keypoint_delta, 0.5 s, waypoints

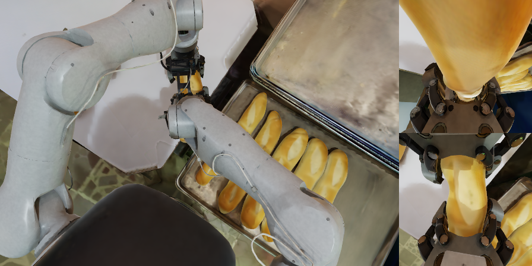R -28 771 310, -4 81 58, 100 0 8, 86. L -39 777 379, 1 99 -17, 100 0 8, 86. Camera 890, 0 97 24, 100 0 0

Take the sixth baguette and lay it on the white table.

R498499501488500499515499501 L502500499495500498505500499
